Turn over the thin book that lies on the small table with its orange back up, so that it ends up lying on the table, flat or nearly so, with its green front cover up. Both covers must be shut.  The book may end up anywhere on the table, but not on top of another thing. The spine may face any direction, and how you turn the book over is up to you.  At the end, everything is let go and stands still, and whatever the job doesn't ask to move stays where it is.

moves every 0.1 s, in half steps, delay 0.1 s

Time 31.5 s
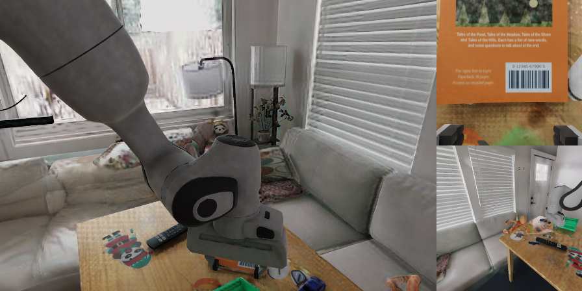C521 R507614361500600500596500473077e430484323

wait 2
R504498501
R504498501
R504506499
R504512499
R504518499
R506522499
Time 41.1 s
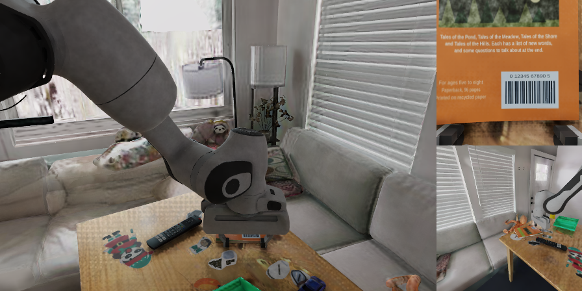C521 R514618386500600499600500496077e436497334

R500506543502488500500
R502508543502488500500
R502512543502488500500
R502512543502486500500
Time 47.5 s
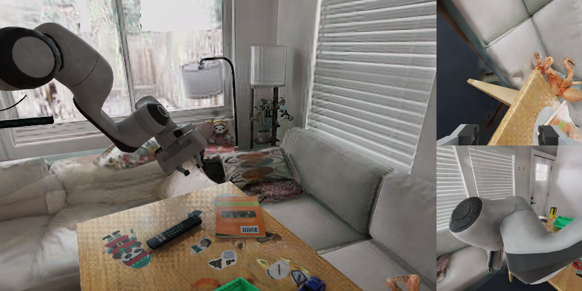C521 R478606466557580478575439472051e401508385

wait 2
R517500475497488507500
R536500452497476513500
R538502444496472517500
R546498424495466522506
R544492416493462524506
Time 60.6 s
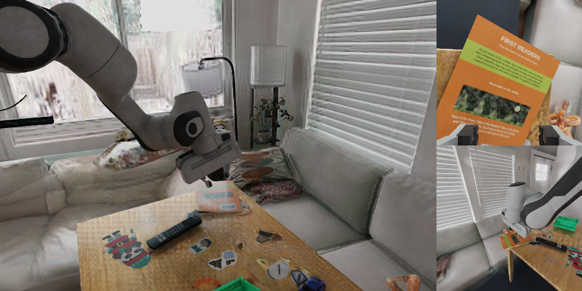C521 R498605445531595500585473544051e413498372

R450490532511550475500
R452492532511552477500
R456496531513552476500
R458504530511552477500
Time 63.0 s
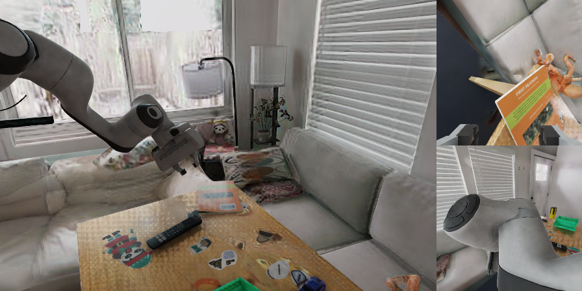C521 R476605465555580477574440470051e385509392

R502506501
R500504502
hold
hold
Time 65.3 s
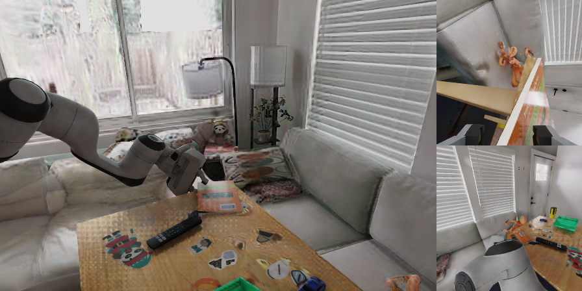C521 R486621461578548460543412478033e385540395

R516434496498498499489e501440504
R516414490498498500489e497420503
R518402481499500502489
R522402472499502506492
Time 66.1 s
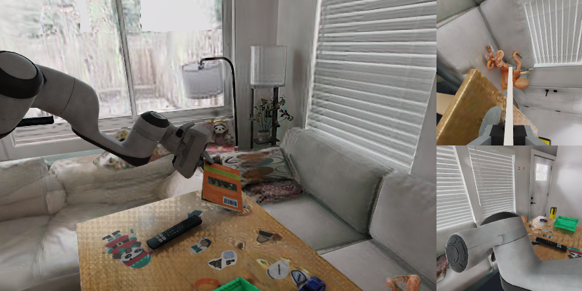C521 R494598460580547462541412478006e385524395

R496430402505470556495
R483436401504468559495
R474442407503466563504
R470448415500464562500
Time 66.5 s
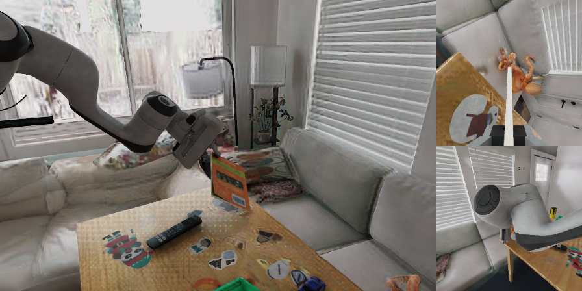C521 R499588450572563471560422481006e386505390

R469452421500462562500
R469458431499464558500
R470464443499466549500
R471470457501468541500
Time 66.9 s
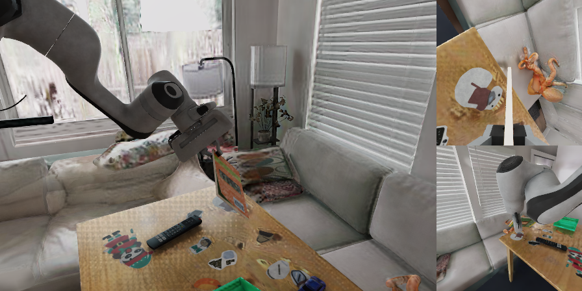C521 R499582438557579477580440491006e392489379

R471478472501474531500
R472482478500476527500
R473484482499478523500
R475484481499480523500
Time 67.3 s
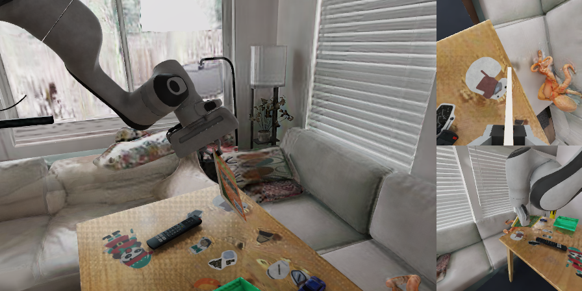C521 R499579433547586482588452499006e396482373

R479482480497482521500
R481480480497482521500
R481478480497482521500
R482480486500484516500
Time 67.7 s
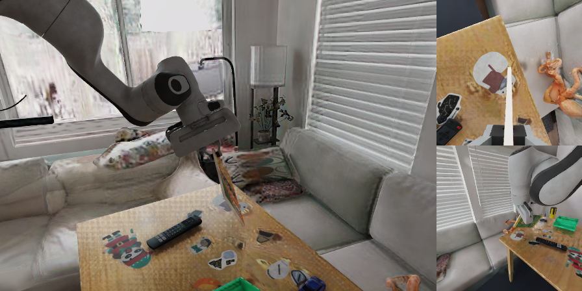C521 R498579431541589482591459504006e398481370

R482482492501486512500
R483484496502488508500
R479486499501490506500
R479486499501492506500
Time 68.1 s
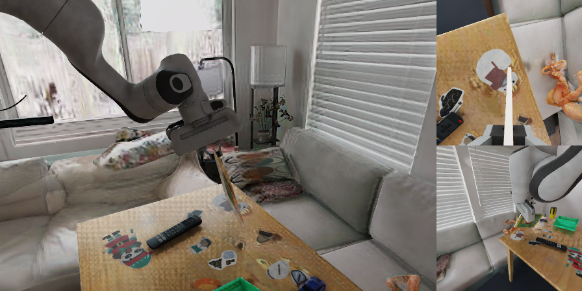C521 R498578429538591482592462507006e399480369

R481486498501492506500
R485486497503492505500
R491488496503496503500
R495494495
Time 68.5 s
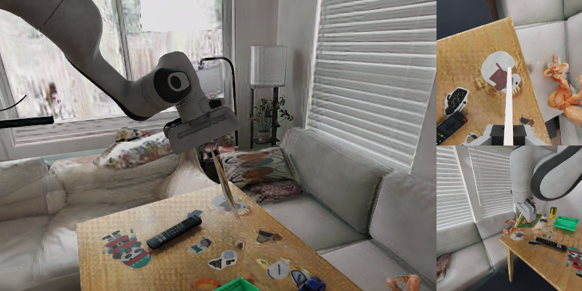C521 R496578430537591483593464509006e399479367

hold
R500504500
R503506503
R505504505
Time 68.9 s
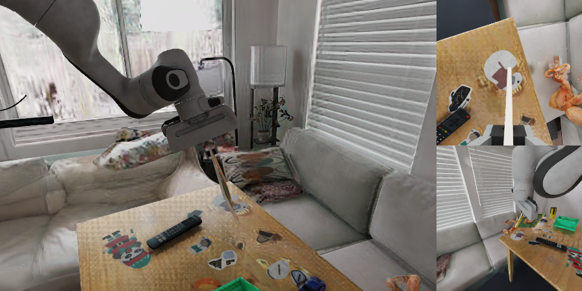C521 R495576429536592484593465510006e398477366

R505504505
R505502505
R505502505
R505504505
R505504503
R505504503
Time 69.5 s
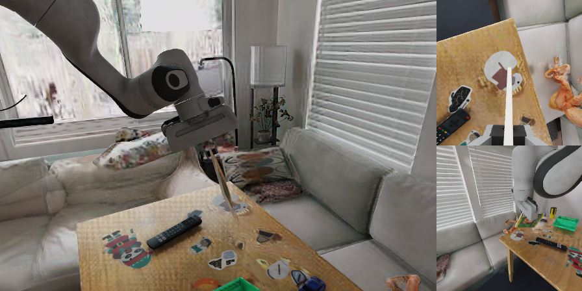C521 R495576429536592485593465510006e398477366

R504504501
R504502501
R504500501
R504498501
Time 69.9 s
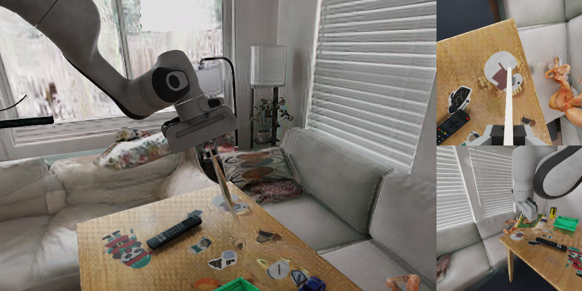C521 R495577429536592485593465510006e398477366

R504498501
R504498501
hold
hold
hold
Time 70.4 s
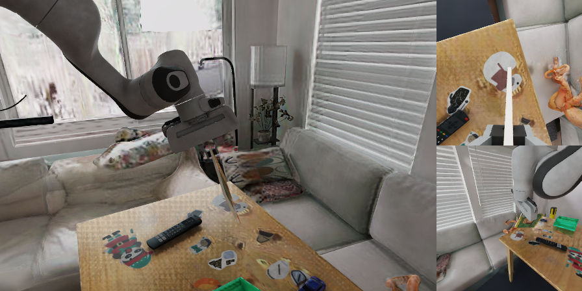C521 R496577429536592485593465510006e399477366

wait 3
R500496484493490512509
R500492467487480524500
R502490454482472535500
R499490451481468543500
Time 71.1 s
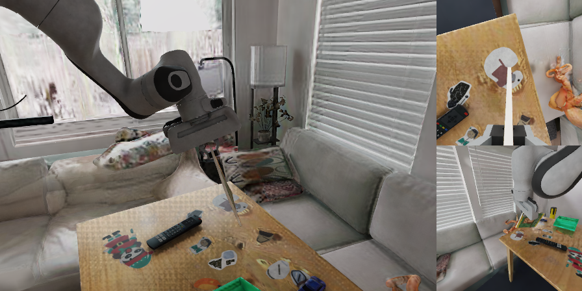C521 R496577428535592483594467513006e399477366

R495490452480464546500
R492492457480464546500
R489496462478462544500
R487502464478462544500
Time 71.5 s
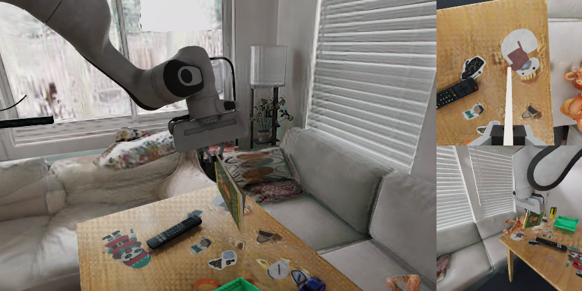C521 R498576418519595474595490531006e404478363

R490510467475462543500
R491516469475462543500
R494522473473460541500
R496524472472460539500
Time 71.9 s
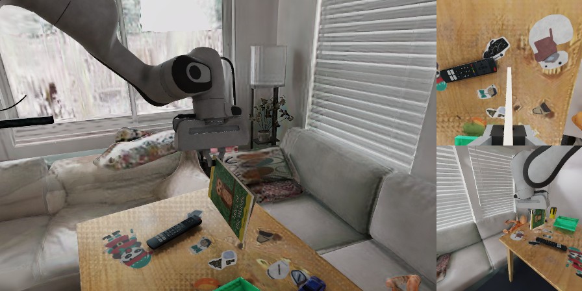C521 R497577412508593465589509544006e407480362

R498526474469460536500
R499526471469460534500
R500528473467458533500
R500528473466458531500
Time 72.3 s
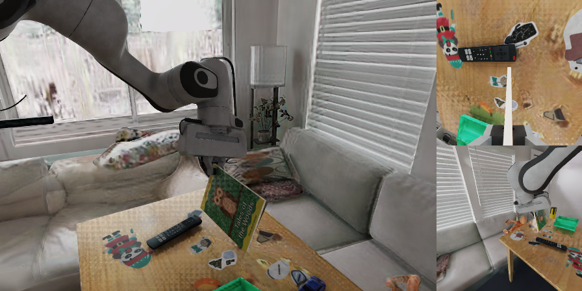C521 R497581406500586450575533557006e410486365

R500530473464458531500
R500530475464458529500
R499534478463460527500
R497536480463460525500
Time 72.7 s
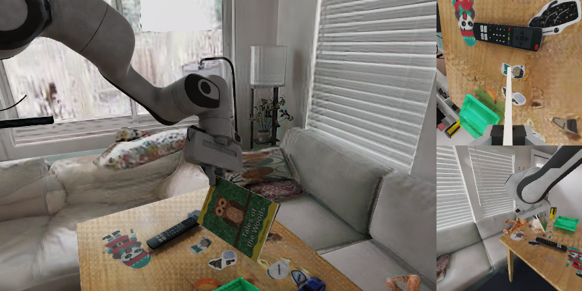C521 R498586401501576435559552562006e412492369

R496544482464462523500
R495548487468466520500
R496554491477476516500
R497554495484484512500
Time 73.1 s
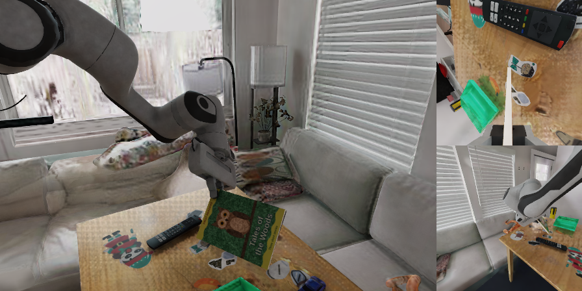C521 R497594398508566425544565562006e413499372

R503544503497490505500
R509532512508492500500
R513528520519494493500
R514536523528496487500
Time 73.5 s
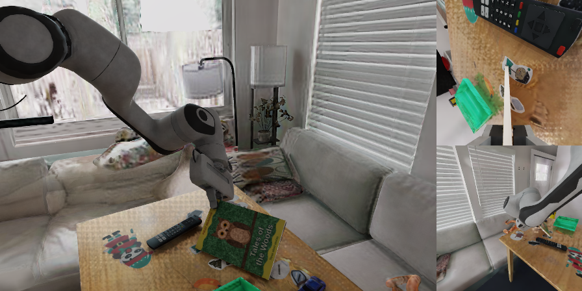C521 R498600398510564424541567562008e414503374

R509546522533498484500
R502554518537500483509
R497558513537500483500
R492560510538500485509
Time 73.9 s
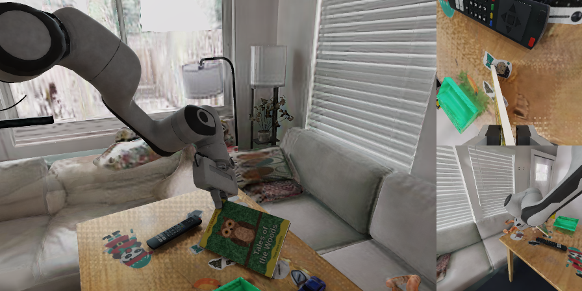C521 R501603401517570431544557569013e414502373

R487560507532502486514
R484562504530502489500
R481552498525502492512
R482526494521502493500
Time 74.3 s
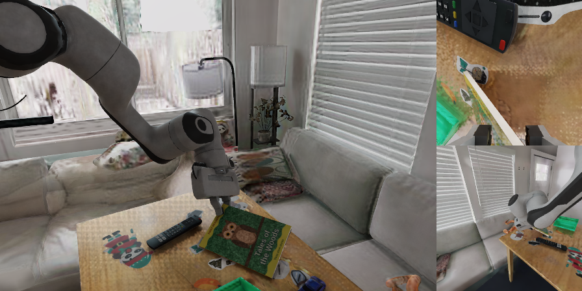C521 R502608403522577441547545576029e414499372

R483506498524500490517
R481494498526500488516
R478476503528500487525
R473464508528500487514
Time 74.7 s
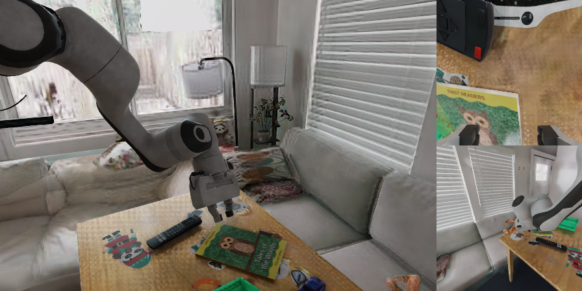C521 R503612405528582451550531581052e414498371

R471432515526500488523
R468406520524500490513
R465374518519500493509
R463352517515498494500
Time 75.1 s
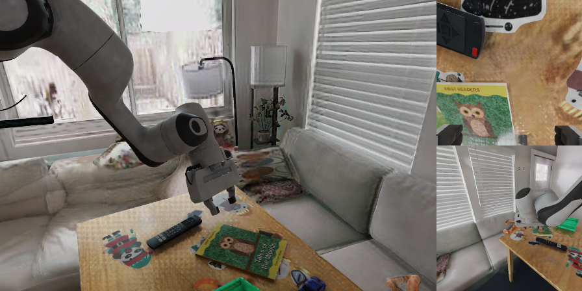C521 R503606408534585460552518583079e412492369

R463386507510498498500
R462430495
R463472484
R467498481497500507500
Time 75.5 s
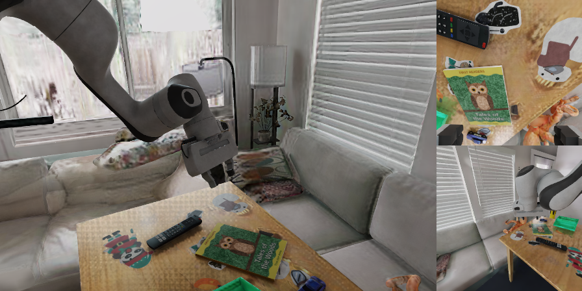C521 R503588413538586467553509584078e407481364

R472504484497500505500
R477500489
R485494495
R491490498
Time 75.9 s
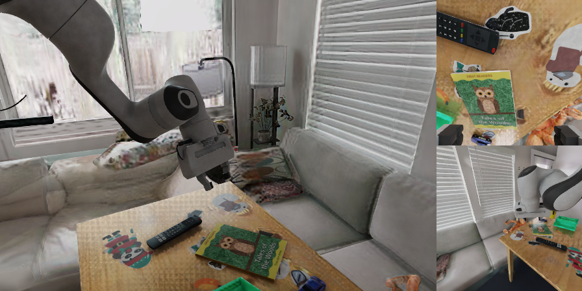C521 R499589410536587466552512584078e406480363

R498492500
R502496500
hold
R504504499
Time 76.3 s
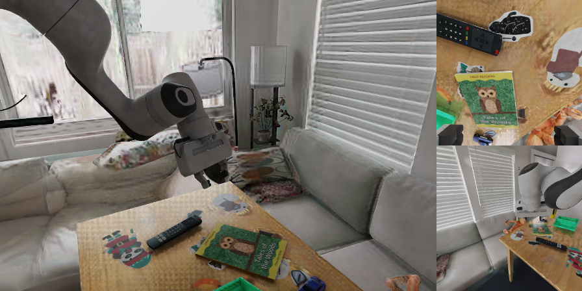C521 R498587410536587466552511584078e405478362

R504504501
R504504501
R504504501
R504504501
R502504501
R502504501
R503504503
R503504503
R503502503
R503500503
R503500503
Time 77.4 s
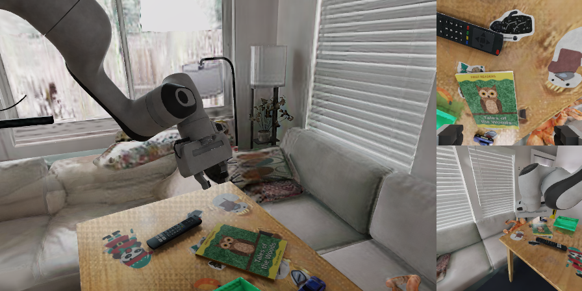C521 R498588410536587466553512584078e405479362

R503500503
R503500503
R503500503
hold
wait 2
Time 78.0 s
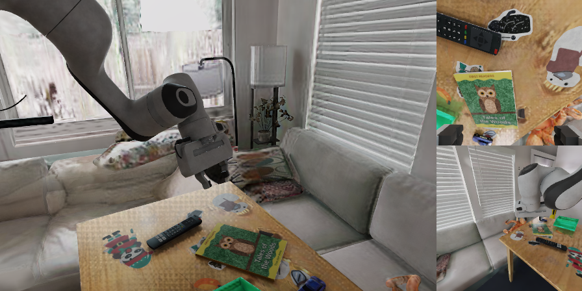C521 R499588410536587466552511584078e405479363

done
